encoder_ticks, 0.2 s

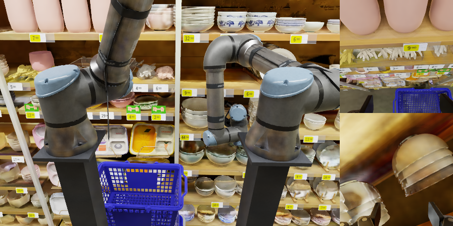R joints -71 -173 -110 79 59 222, 639 -375 -157, 91 -24 -35, 39 80 45, 66. L joints -45 -52 -109 -86 71 42, 371 363 440, 49 2 -87, -2 -100 -3, 88. Camera -575 -18 399, 90 3 -44, 3 -100 0
1240,79,797,2948,2714,4572,66,1534,1451,803,1074,2858,2526,88

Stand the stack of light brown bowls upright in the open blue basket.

1239,81,802,2940,2716,4572,66,1534,1451,803,1074,2858,2526,88
